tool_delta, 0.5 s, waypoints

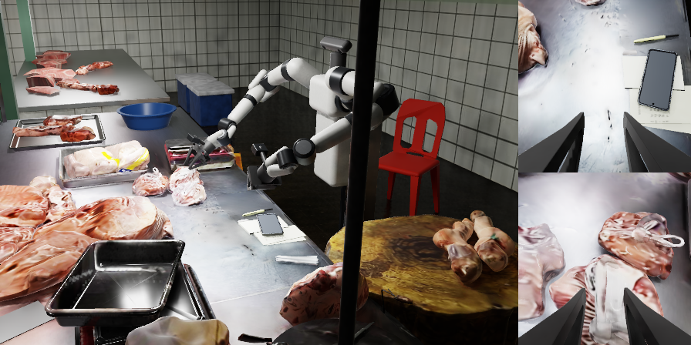R -299 714 2045, -70 62 -35, -58 -22 78, 35. L -15 606 1523, -39 70 60, 90 14 41, 36. Camera 831, 0 34 94, 100 0 0

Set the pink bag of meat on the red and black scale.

R494495510501500500465 L500500500500500500500
